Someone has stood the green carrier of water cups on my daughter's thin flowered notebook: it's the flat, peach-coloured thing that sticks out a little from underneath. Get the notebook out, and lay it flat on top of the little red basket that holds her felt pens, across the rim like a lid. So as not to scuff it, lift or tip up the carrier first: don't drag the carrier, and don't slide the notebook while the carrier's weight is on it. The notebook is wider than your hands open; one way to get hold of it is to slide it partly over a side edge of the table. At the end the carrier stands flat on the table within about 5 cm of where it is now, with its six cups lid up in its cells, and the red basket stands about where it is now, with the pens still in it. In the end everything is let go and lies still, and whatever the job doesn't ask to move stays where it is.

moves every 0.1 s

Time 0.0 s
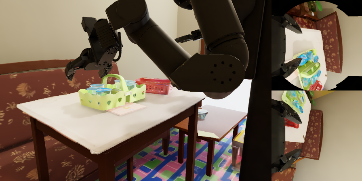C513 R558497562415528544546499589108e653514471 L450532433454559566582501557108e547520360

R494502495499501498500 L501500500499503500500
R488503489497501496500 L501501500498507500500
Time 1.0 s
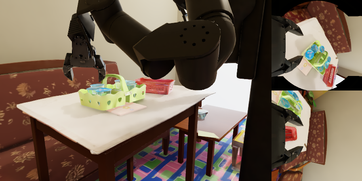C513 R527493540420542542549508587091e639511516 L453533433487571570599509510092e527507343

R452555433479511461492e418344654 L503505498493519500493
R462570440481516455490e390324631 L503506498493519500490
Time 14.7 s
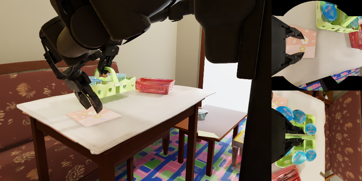C513 R457536504465588531567500575017e551456523 L462562433531589534573500432067e493485344

L541501541500506500515
L541502540500506500520
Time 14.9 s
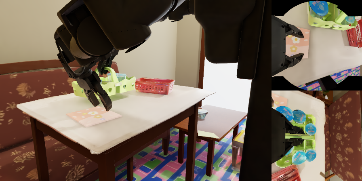C513 R457536504465588531567500575017e551456523 L470563440532589532571500429079e493490347

L538500538501506500514
L527505528501505500512
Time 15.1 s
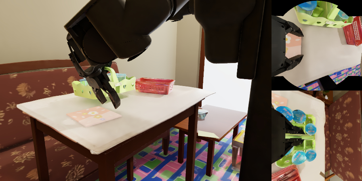C513 R457536504465588531567500575017e551456523 L476563447533589531568500427088e493494351

L519510520500504499507
L509515508
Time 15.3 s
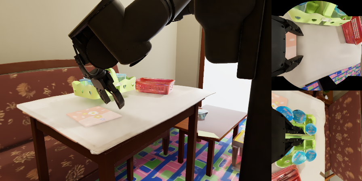C513 R457536504465588531567500575017e551456523 L479566450535589530567500425092e493496353

L503516503
L500510500
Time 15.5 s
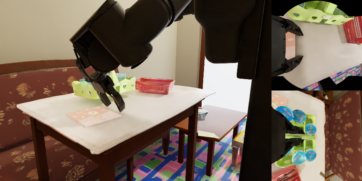C513 R457536504465588531567500575017e551456523 L480569450535589530566499425093e494497354

L501503501
hold
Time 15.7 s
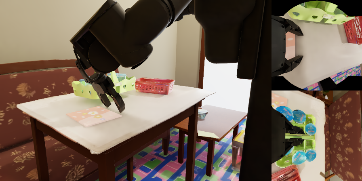C513 R457536504465588531567500575017e551456523 L480569450535589530567499425093e494498354

hold
L498501498501500500500
L495503496
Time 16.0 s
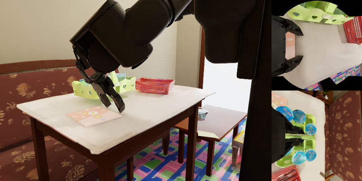C513 R457536504465588531567500575017e551456523 L479569450535589531566500425093e494497354

L491505492501500500500
L491503492
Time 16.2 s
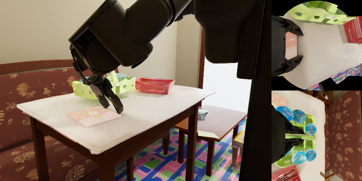C513 R457536504465588531567500575017e551456523 L478570449535588532566501425093e494497353

L489503489500498501500
L487503486
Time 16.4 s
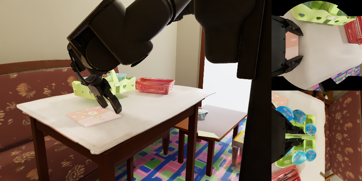C513 R457536504465588531567500575017e551456523 L476570447535588533566502425094e494496352

L485503483499498500500
L484503481499497500500
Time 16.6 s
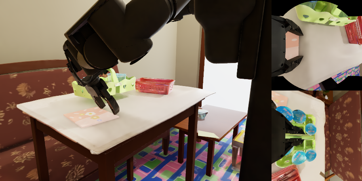C513 R457536504465588531567500575017e551456523 L474570445535587534567502426094e494494351

L484503481499497501500
L484504481498497501500
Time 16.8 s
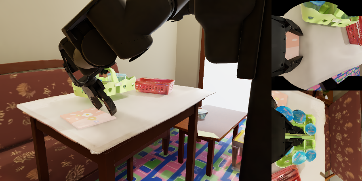C513 R457536504465588531567500575017e551456523 L471569442534587534568502427094e494493349

L484504481498497500500
L484502481498497500500
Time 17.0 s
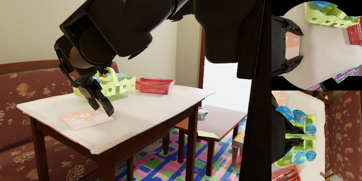C513 R457536504465588531567500575017e551456523 L468569440534587535569502428094e493491348

L483502480498497501500
L484502481498498501500
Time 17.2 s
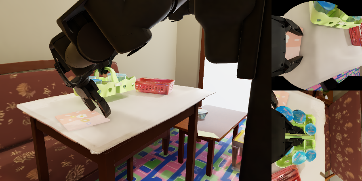C513 R457536504465588531567500575017e551456523 L465569437533588535570502429094e493490347

L485504482499498500500
L485505483499497500500
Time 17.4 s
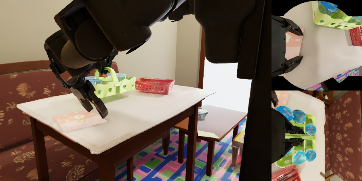C513 R457536504465588531567500575017e551456523 L463569434533587536571502429094e493489347

L485504482498497501500
L485503481498497501500
